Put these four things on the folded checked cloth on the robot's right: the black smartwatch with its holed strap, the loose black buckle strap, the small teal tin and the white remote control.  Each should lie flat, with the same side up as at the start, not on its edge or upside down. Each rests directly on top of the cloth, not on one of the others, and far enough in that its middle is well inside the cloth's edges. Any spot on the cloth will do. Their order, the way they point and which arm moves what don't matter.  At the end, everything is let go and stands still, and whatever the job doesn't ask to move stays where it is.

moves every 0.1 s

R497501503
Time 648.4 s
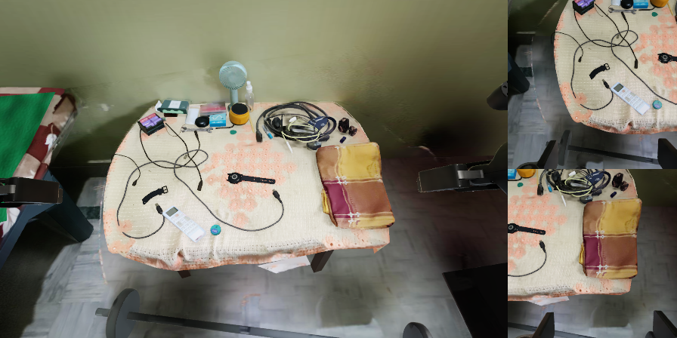C552 R576587311497588548600501506087 L421587305499588548600498504087

R488503512498497499500
R473507526496494499500
R454513542494489498500
R432521557492485497500
R410533569490480496500
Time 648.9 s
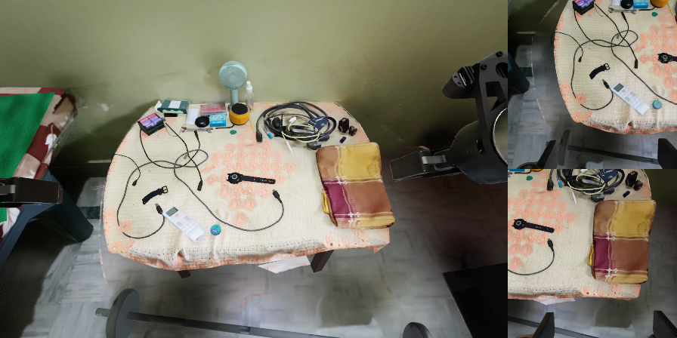C552 R566590320495590543599499513087 L421587305499588548600498504087

R389546577488477495500
R408539561490481496500
R394551561489479495500
R379565559488478494500
R401555545490482495500
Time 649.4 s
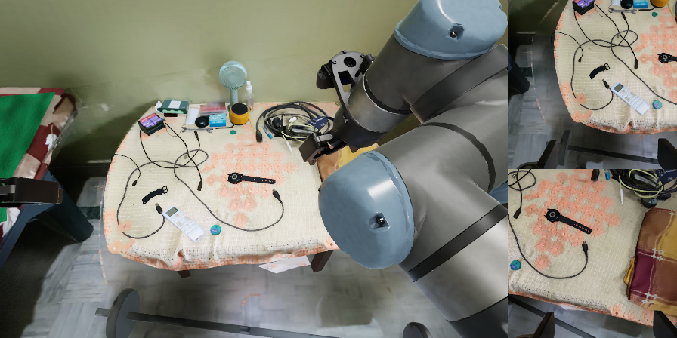C552 R535604340491595531594497535087 L421587305499588548600498504087

R383572544489479494500
R413555530492485496500
R394573528490481495500
R419557519493486496500
R399577516491482495500
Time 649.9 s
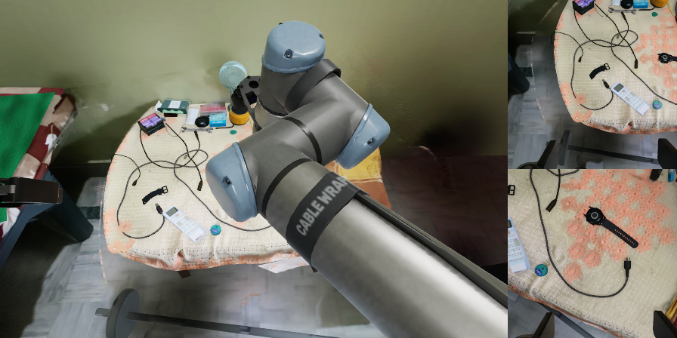C552 R506623350492598519586497551087 L421587305499588548600498504087

R385596510490480494500
R405581506491483495500
R396595498491482494500
R425570496493487496500
R418582490493485495500
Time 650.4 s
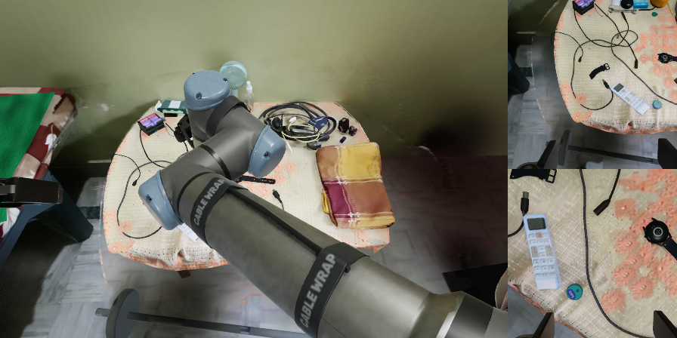C552 R476648352495599509575498566087 L421587305499588548600498504087

R418588484492485495500
R418593480492484495500
R427587478493486495500
R444569481495489496500
R463546486497492497500
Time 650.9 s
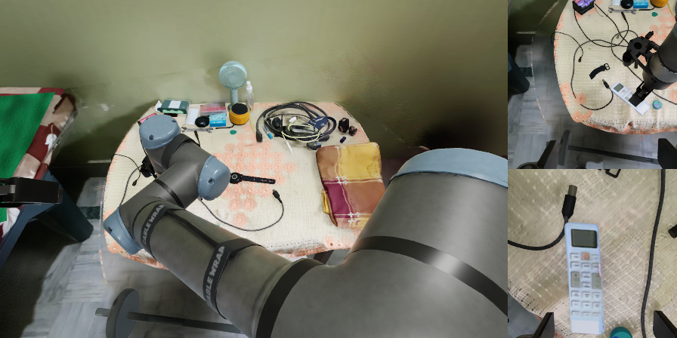C552 R455673346499600501565499576087 L421587305499588548600498504087

R478527492498495499500
R488514496
R494507498
R497504499
R498502500
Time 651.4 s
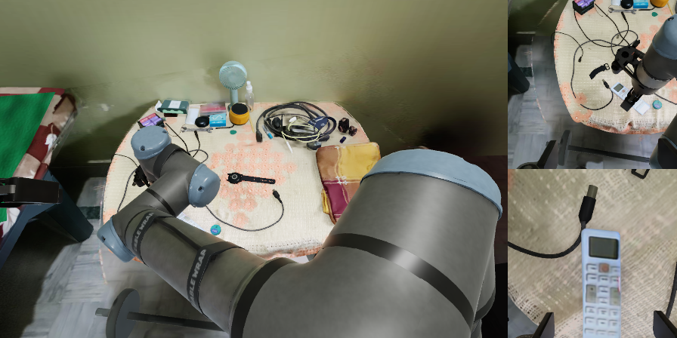C552 R451678345500600500562500578087 L421587305499588548600498504087

hold
hold
hold
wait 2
R500505501500500500477
R499511501500500500477
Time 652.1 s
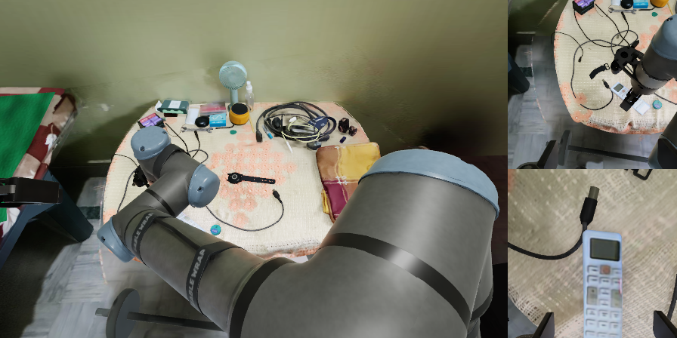C552 R450678345500600500562500578087 L421587305499588548600498504087

R498517502500500500477
R498521503
R499524503500500499490
R499524503
R500521502
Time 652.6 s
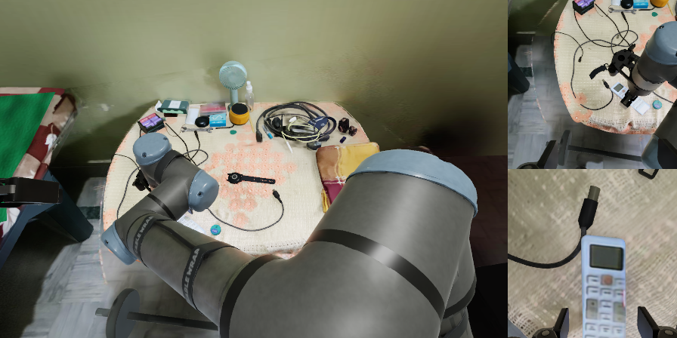C552 R449684346500600500562500578064 L421587305499588548600498504087

R501518501
R501514500
R501511500
R501508500
R501506500
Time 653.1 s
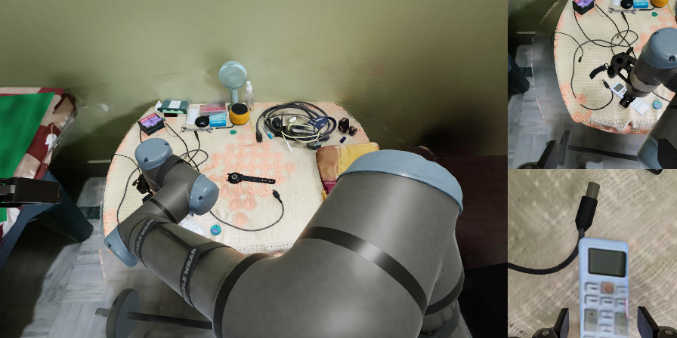C552 R449688346500600500562500578064 L421587305499588548600498504087

R501504500
R502503499
R502502499500500500460
R501501499500500500460
R501500500500500500460
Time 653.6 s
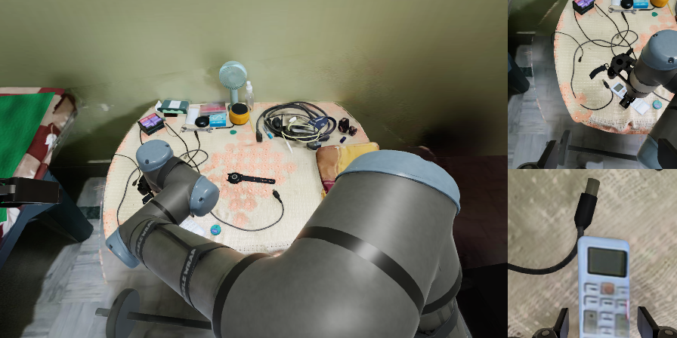C552 R450689346500600500562500578058 L421587305499588548600498504087

hold
R500499500500500500460
R500499500500500500460
R500493500500500500460
R500487500500500500460
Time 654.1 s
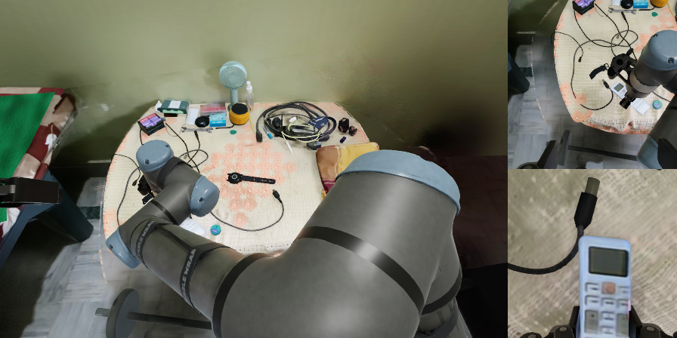C552 R450689346501600500562500578044 L421587305499588548600498504087

R500481500
R499475501
R498473501
R498472501
R499472501
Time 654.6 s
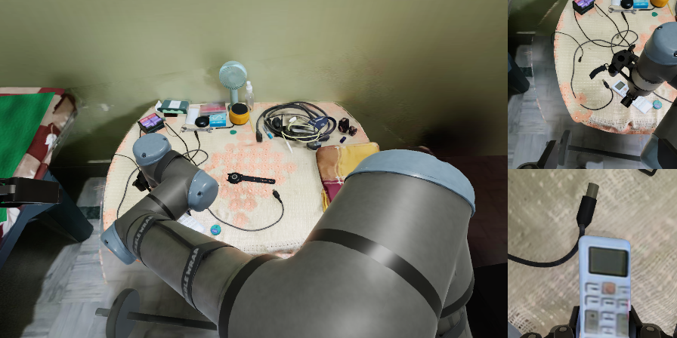C552 R450683346501600500562500578044 L421587305499588548600498504087

R499477501
R499483501
R499489501
R499493501
R499495501
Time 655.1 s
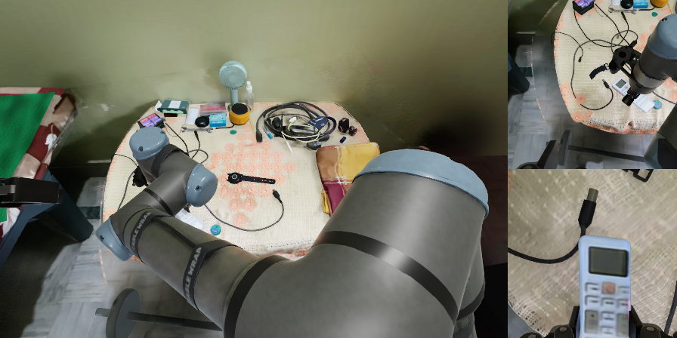C552 R450679346501600500562500578044 L421587305499588548600498504087

R499496501
R499497501
hold
hold
hold
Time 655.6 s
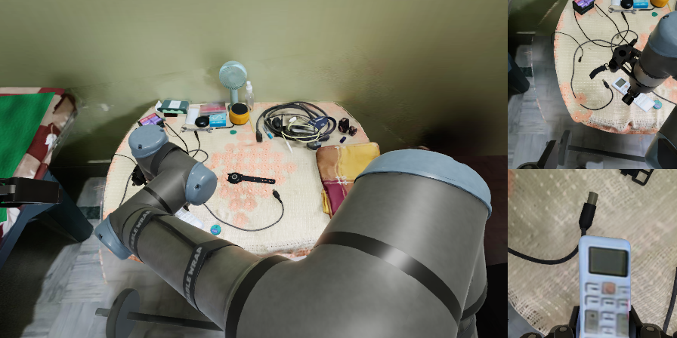C552 R450678346500600500562500578044 L421587305499588548600498504087

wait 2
R508501507500502500490
R529500526500507500490
R563498553500514500490
R604495582500523500490
R594496572500521500490
R629495586500527500490
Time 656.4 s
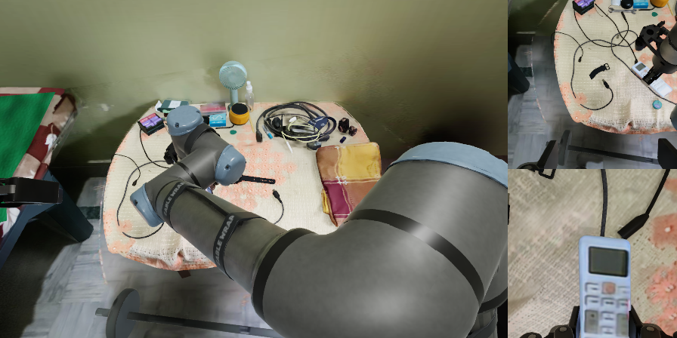C552 R469676362500600500573500568044 L421587305499588548600498504087

R601497563499521500490
R639496574499527500490
R610497554499521500490
R651495562499528500490
R619497545500522500490
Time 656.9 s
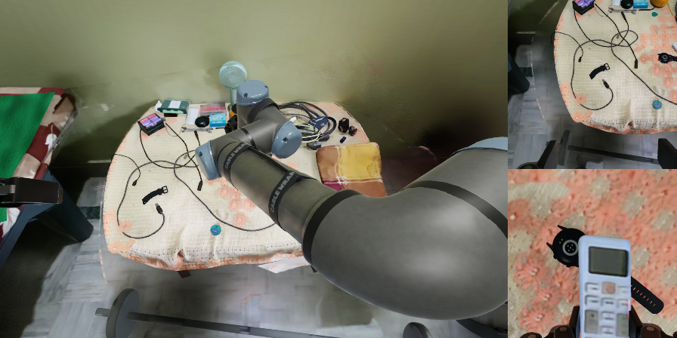C552 R505674383500600500588500548044 L421587305499588548600498504087

R659495547500529500490
R623497533500522500490
R657496530500528500490
R621497520499521500490
R647496515499525500490
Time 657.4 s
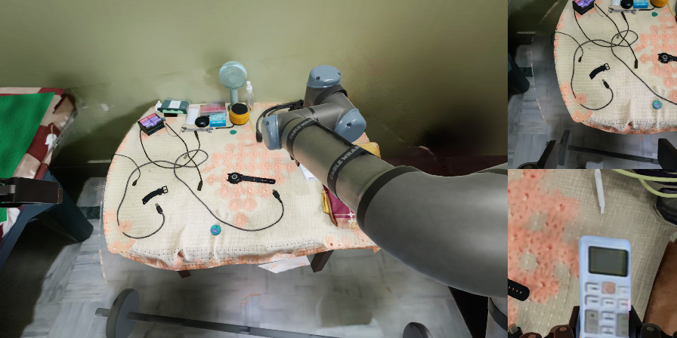C552 R547673394500600500597500524044 L421587305499588548600498504087

R611498508499519500490
R626497503499521500490
R623497497500521500490
R607498495500518500490
R578499495500513500490
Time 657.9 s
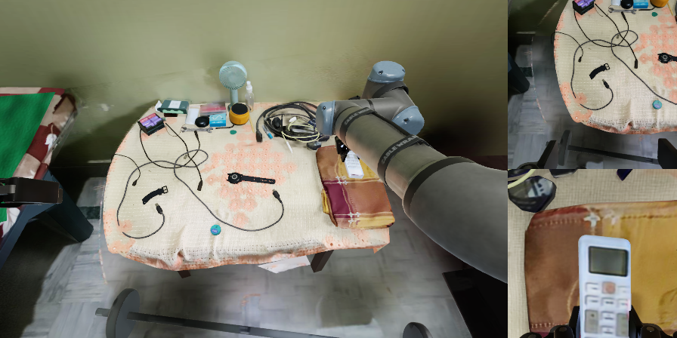C552 R583671395500600500600500503044 L421587305499588548600498504087

R548500496500508500490
R525501497499505500490
R512502498
R505502499
R502503499
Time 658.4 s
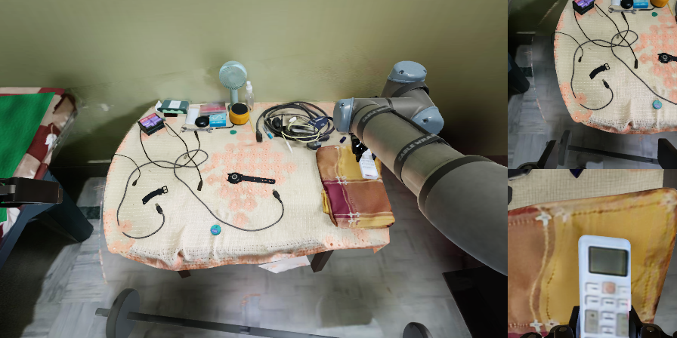C552 R593671394500600500600500497044 L421587305499588548600498504087

R500503499
R500502500
hold
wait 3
R499505500
R499511500
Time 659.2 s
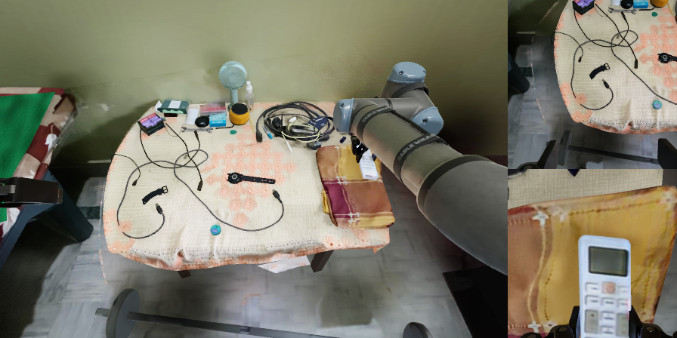C552 R593671394500600499600500497044 L421587305499588548600498504087

R499517500
R499520499
R499519499
R499517499
R500514499
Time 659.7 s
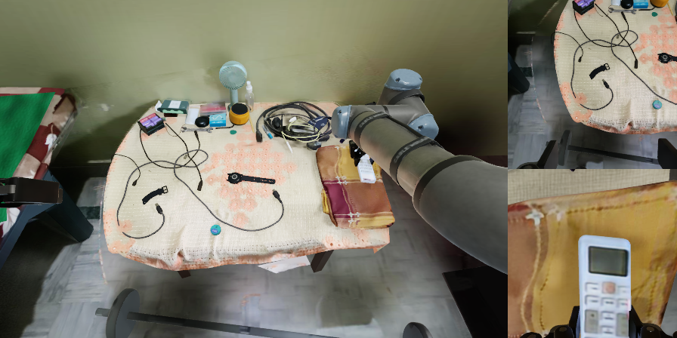C552 R593676394500600499600500497044 L421587305499588548600498504087

R500511500
R500508500500499500515
R500506500500499500515
R500504499500499500515
R500502499500500500515
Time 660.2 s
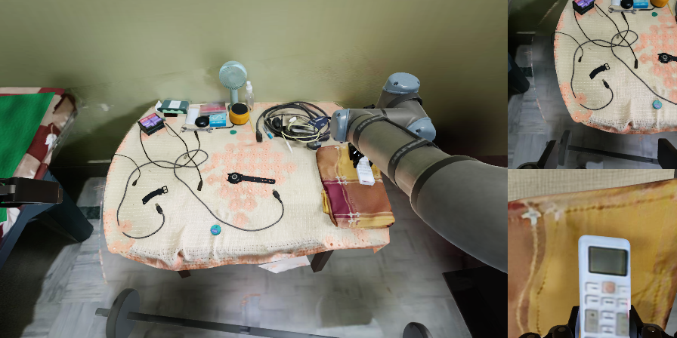C552 R593679394500600500600500497052 L421587305499588548600498504087

R500495499500500500514
R500489499
R500483499
R500477500
R500473501
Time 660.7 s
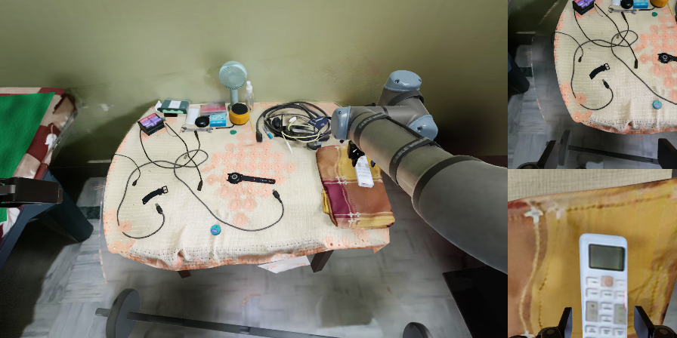C552 R593676394500600499600500497059 L421587305499588548600498504087

R500472501
R500472501
R500478501
R500484500
R500489500
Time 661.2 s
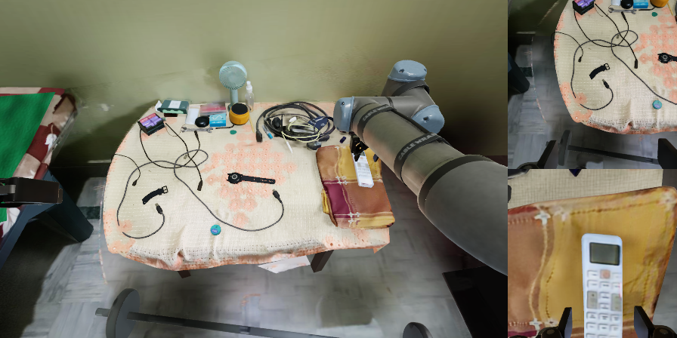C552 R593670394500600499600500497059 L421587305499588548600498504087

R500493500
R500494501
R500495501
R500496501
R500497500
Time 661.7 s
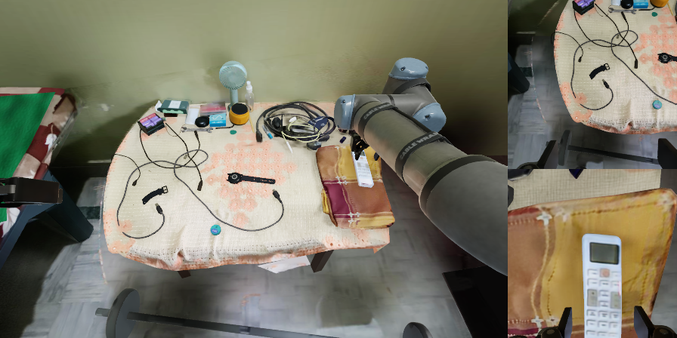C552 R593669394500600499600500497059 L421587305499588548600498504087

R500499500
hold
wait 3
R494502501500498500500
R480503505500492500500
R457506509500482500500
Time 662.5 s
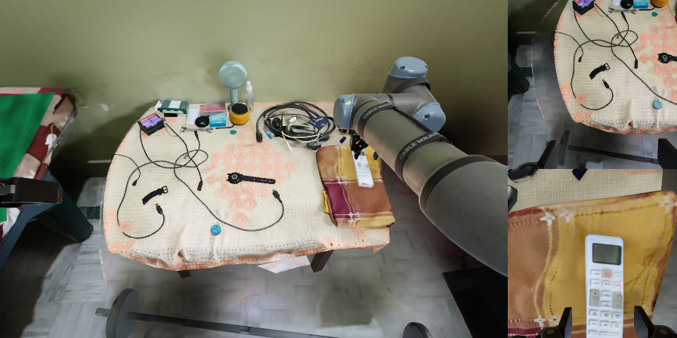C552 R591668395500600500600500499059 L421587305499588548600498504087

R429509514500470500500
R401512517500459500500
R376514517500449500500
R397512513500458500500
R383514508500453500500
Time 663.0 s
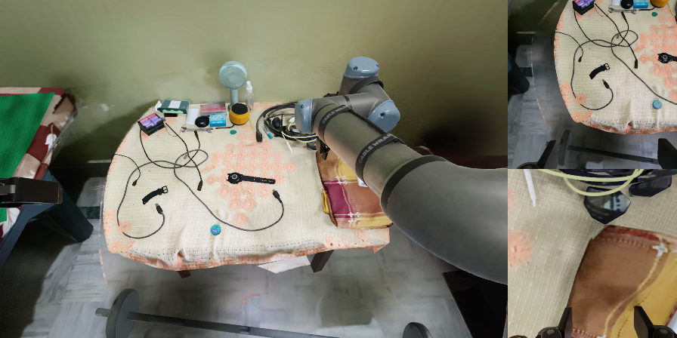C552 R563671399500600500592500538059 L421587305499588548600498504087

R371515502500448500500
R395513500500458500500
R380514494500452500500
R372515488500449500500
R397513489500459500500
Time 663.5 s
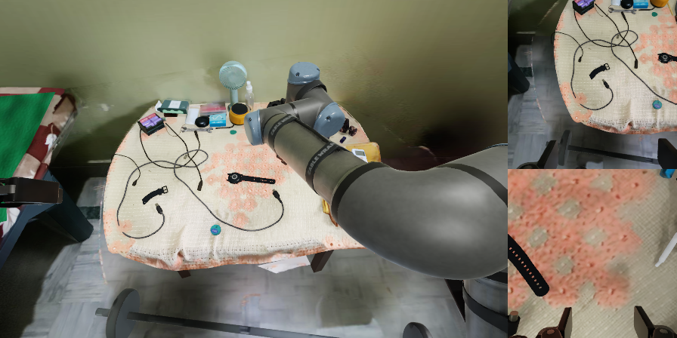C552 R528675399500600500563500577059 L421587305499588548600498504087

R389514483500456500500
R390514478500456499500
R390514474500456499500
R400513473500459499500
R423511477500468500500
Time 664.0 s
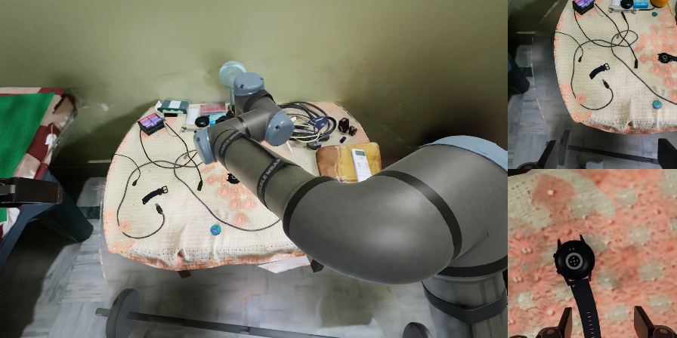C552 R496678392500600500524500597059 L421587305499588548600498504087

R449508484500479500500
R470505490500488500500
R484504495500494500500
R492503498500497500500
R496502499
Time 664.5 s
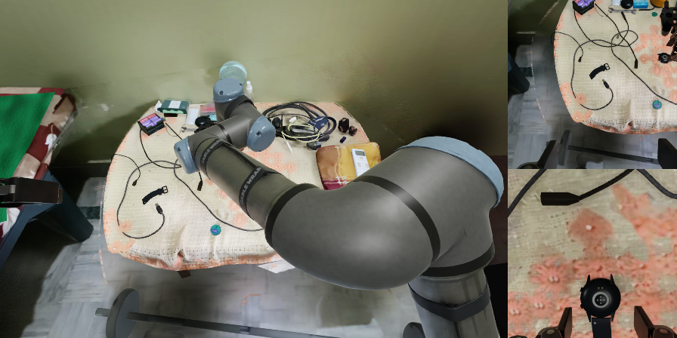C552 R486679389500600500510500599059 L421587305499588548600498504087

R498502500
R499502500
hold
hold
hold
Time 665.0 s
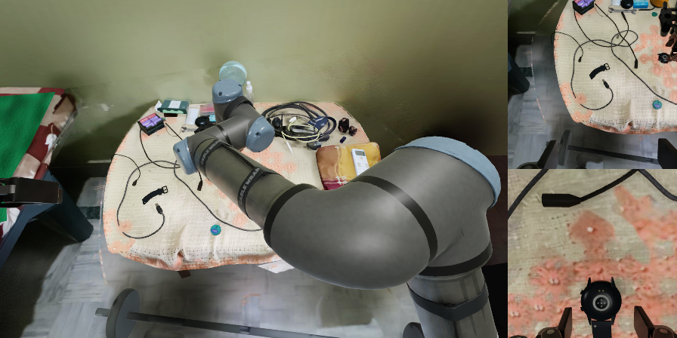C552 R486680389500600500509500600059 L421587305499588548600498504087

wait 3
R500505500500500500508
R500511500500499500508
R499517500500499500508
R500522499499499500508
R499524499
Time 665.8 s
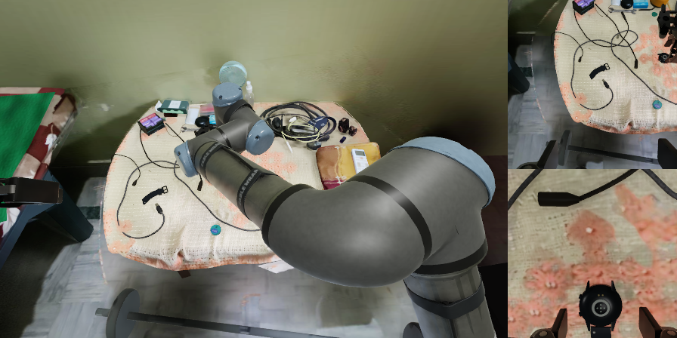C552 R486683389500600500509500600067 L421587305499588548600498504087

R500522499
R500519499
R500515499
R501512499
R501508499
